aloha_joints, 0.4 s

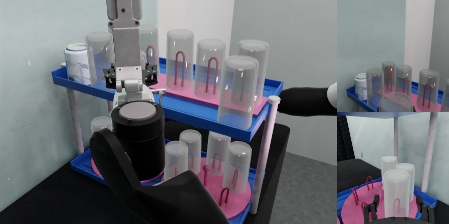R joints 34 26 -28 -48 38 -14 50, 621 -157 138, 65 76 1, 76 -65 0, 71. L joints -19 51 -5 -112 -60 39 -30, 497 163 429, 63 -78 -2, -78 -63 1, 55. Camera 165 589 631, 44 -75 -49, -86 -50 0
[-0.334, 0.882, -0.089, -1.952, -1.054, 0.676, -0.526, 0.76, 0.594, 0.447, -0.495, -0.843, 0.665, -0.248, 0.868, 0.99]

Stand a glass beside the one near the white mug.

[-0.642, 0.774, 0.148, -1.839, -1.016, 0.731, -0.432, 0.60, 0.594, 0.447, -0.495, -0.843, 0.665, -0.248, 0.868, 1.00]
